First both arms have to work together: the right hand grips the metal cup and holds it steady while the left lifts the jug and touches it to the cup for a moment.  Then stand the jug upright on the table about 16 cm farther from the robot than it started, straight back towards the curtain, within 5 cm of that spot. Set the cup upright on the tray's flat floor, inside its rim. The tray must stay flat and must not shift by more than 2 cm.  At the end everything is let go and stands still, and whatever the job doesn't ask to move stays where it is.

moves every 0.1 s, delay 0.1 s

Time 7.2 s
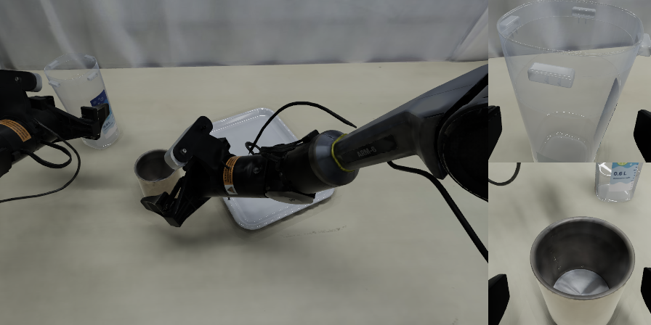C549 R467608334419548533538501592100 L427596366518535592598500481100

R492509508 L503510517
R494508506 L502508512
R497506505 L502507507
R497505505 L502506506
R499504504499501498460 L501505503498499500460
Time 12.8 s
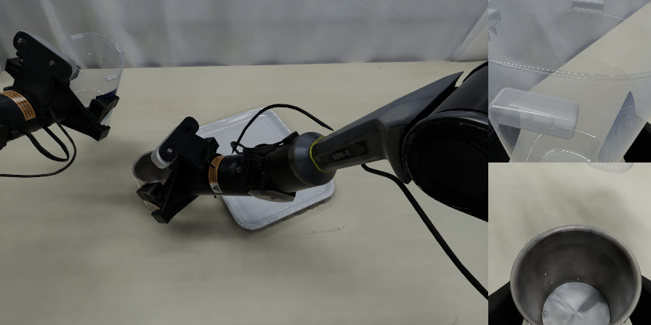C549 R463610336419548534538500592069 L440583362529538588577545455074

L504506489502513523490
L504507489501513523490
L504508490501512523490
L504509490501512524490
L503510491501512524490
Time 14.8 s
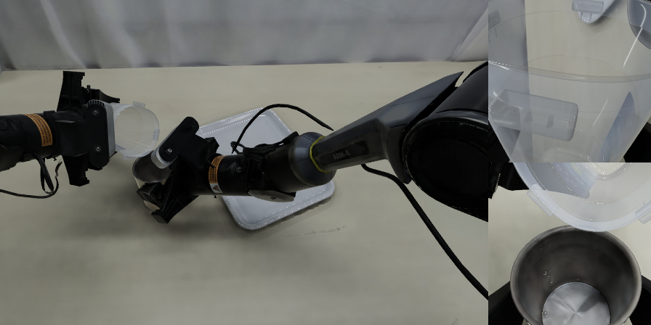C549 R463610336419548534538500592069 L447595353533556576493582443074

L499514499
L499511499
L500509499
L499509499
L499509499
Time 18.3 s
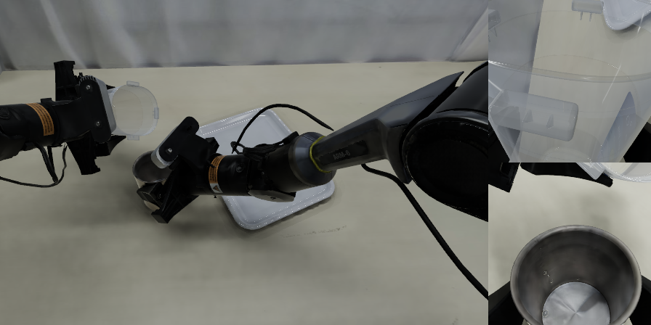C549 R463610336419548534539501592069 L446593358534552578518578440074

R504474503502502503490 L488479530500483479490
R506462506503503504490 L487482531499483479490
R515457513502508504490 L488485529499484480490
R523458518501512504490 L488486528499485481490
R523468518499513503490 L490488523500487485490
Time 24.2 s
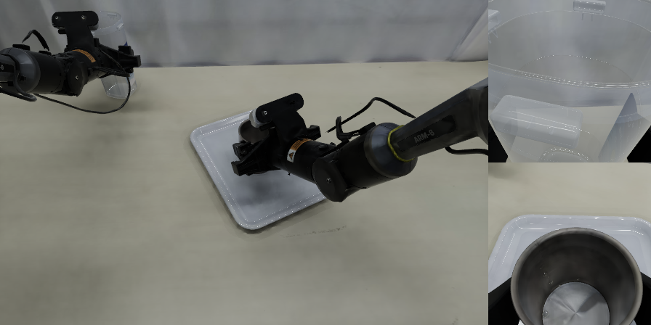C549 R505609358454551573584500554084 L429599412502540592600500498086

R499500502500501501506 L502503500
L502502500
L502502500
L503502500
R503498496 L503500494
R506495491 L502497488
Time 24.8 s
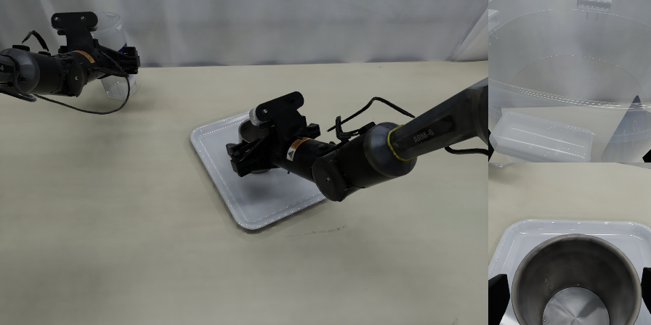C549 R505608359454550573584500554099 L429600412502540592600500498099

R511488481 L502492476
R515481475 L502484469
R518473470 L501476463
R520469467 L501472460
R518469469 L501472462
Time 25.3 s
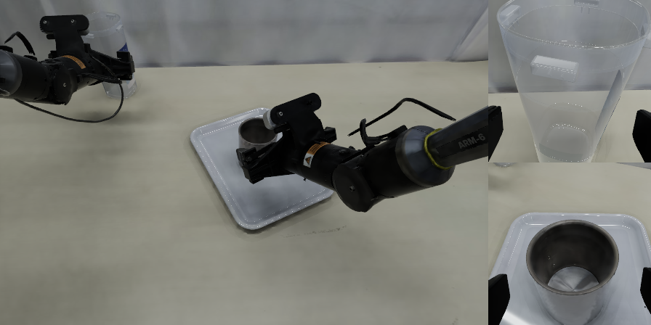C549 R510602351454550573585500553099 L428596401502541591600500498099

R517472472 L501473466
R513480478 L501478474
R510487482 L501483480
R506497488 L501490488
R504505492 L502496493
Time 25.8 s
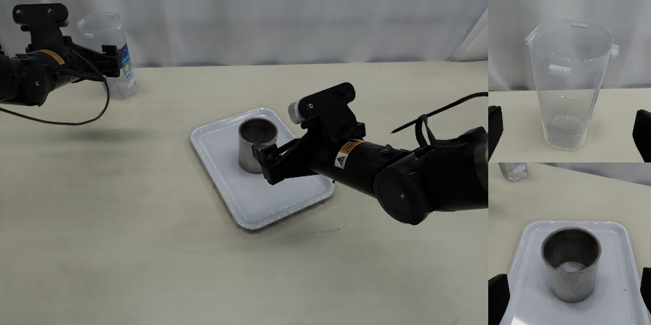C549 R516591343453548574585500553099 L428586390502539592600500498099

R502510495 L502499496
R501510496 L502500497
R501508497 L502499497
R501506497 L502499497
R501505497 L502499497
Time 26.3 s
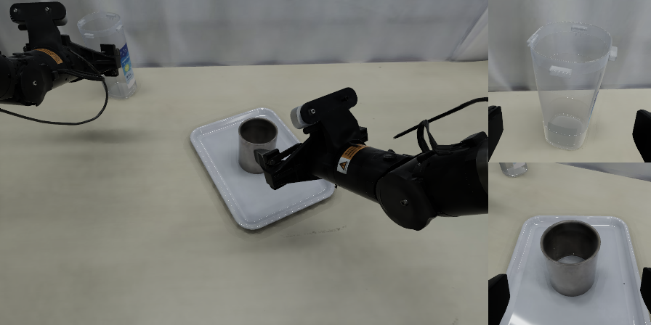C549 R517593342454549574585500553099 L428585390502539592600500498099

R500505497 L502499497
R501505497 L502499497
R501504497 L502500497
R501504497 L502500498
R500504497
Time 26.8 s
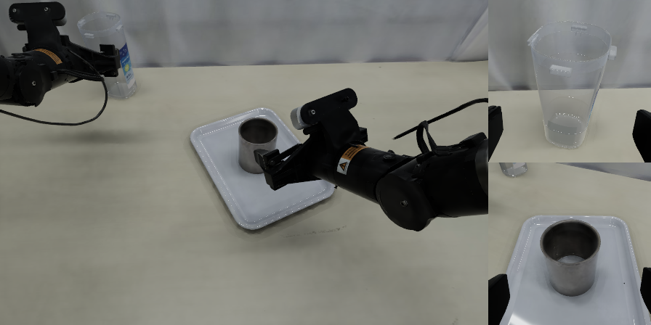C549 R517593342454549574585500553099 L428585389502540592600500498099

R500504497
R501504497
R501504497
R501504497
R500504497
R501504497
R501504497
R501504497
R500504497
R500504497
R500503498
R500503498
R501503498
R501503498
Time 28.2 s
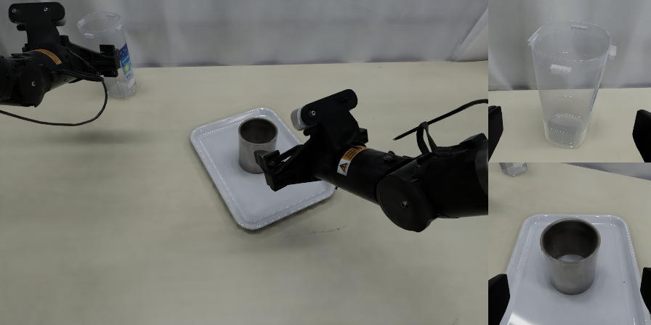C549 R517593341454549574585500553099 L428585389502539592600500498099

R501503498
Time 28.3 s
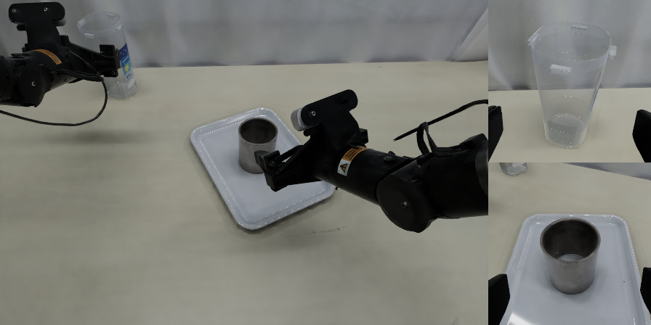C549 R517593341454549574585500553099 L428585389502539592600500498099

done
